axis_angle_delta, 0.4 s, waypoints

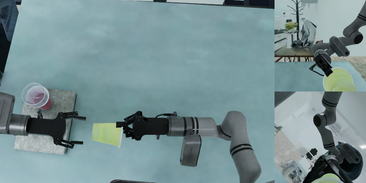R 265 66 203, -7 99 8, 64 -1 77, 3. L 245 177 201, 0 -98 -17, -100 0 0, 63. Camera 126 6 963, 30 2 -95, 7 -100 0

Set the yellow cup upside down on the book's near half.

right position: -0.1 0.1 0.1; rotation: 0.66 0.00 0.76 0.3; gripper: 0.0
left position: 0.0 -0.1 -0.1; rotation: 0.53 0.19 -0.83 0.1; gripper: 6.4
